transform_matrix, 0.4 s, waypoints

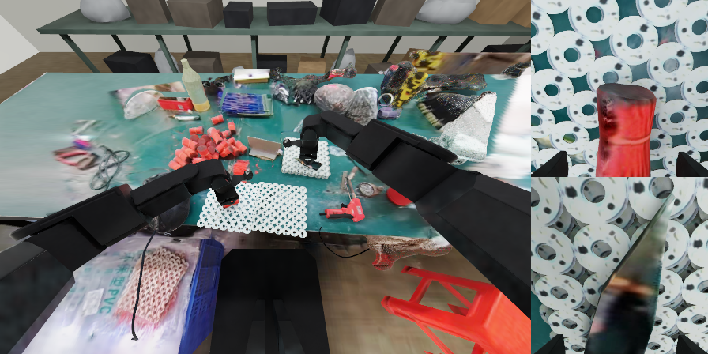R 627 -171 65, -6 -19 -98, 97 -23 -2, 57. L 445 160 66, 0 -4 -100, -91 -42 2, 58. Base. Camera 220 23 598, 50 0 -86, 0 -100 0
right matrix: 0.227 0.972 -0.062 0.627 0.953 -0.235 -0.192 -0.171 -0.201 -0.016 -0.979 0.065; gripper: 0.057
left matrix: 0.422 -0.906 -0.001 0.445 -0.906 -0.422 -0.044 0.160 0.040 0.020 -0.999 0.066; gripper: 0.058
base: 0.000 0.000 0.000

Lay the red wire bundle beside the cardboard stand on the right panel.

right matrix: 0.248 0.968 -0.042 0.604 0.952 -0.252 -0.175 -0.178 -0.180 0.003 -0.984 0.111; gripper: 0.058
left matrix: 0.678 -0.726 0.119 0.494 -0.724 -0.687 -0.062 0.161 0.127 -0.045 -0.991 0.102
